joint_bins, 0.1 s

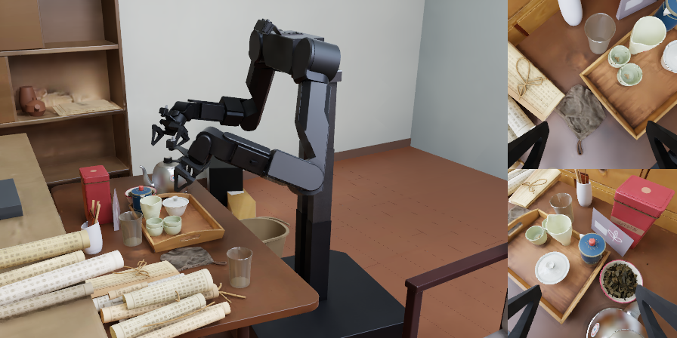R joints -2 31 0 -101 -40 33 54, 519 -239 241, 59 49 -64, 64 -77 0, 99. L joints 15 -20 -13 104 31 -15 -84, 538 170 241, 40 -28 -87, -57 -82 0, 99. Torso joints 60. Base. Camera 862 1666 838, -33 -88 -34, -94 35 0

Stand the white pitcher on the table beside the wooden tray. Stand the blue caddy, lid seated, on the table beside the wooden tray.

128 128 128 128 128 128 128 253 128 128 128 128 128 128 128 253 128 132 128 128
